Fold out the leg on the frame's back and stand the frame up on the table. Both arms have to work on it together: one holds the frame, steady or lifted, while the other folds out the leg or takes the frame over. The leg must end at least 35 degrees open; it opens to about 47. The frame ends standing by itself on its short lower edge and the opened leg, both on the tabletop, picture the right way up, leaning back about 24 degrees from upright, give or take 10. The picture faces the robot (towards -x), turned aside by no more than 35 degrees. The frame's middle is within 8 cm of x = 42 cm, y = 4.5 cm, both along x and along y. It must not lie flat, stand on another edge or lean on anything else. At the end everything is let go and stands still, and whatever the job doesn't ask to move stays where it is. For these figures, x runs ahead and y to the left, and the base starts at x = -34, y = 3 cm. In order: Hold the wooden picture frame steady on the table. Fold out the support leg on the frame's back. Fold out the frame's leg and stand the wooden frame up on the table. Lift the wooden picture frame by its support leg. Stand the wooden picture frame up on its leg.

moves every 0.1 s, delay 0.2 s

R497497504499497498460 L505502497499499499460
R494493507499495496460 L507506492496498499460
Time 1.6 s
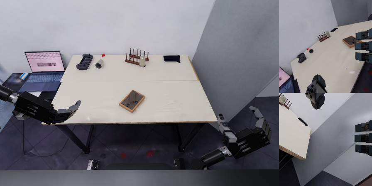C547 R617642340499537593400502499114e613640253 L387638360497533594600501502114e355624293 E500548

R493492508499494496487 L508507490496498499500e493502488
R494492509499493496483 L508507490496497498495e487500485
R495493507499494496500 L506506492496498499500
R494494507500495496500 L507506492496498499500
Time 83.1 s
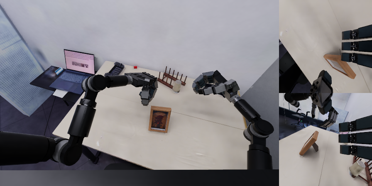C549 R577630368414546479493447415051e603644250 L509646361488587452513549586061e437625288 E500548

L497500500
hold
hold
hold
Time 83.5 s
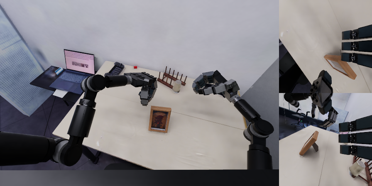C549 R577630368414546479493447415051e603644250 L508646360487587452513549586061e437625288 E500548

hold
hold
hold
hold
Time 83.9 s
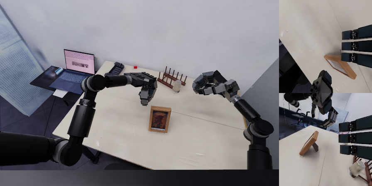C549 R577630368414546479493447415051e603644250 L508646360487587452513549586061e437625288 E500548

hold
hold
hold
hold
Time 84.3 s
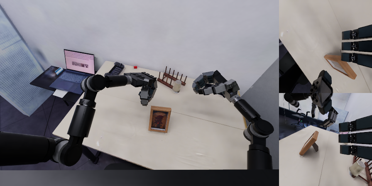C549 R577630368414546479493447415051e603644250 L508646360487587452513549586061e437625287 E500548

hold
hold
hold
hold
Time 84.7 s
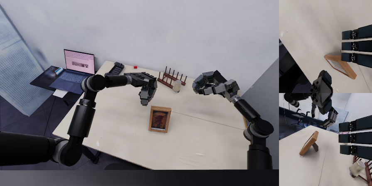C549 R577630368414546479493447415051e603644250 L508646360487587452513549586061e437625287 E500548

done
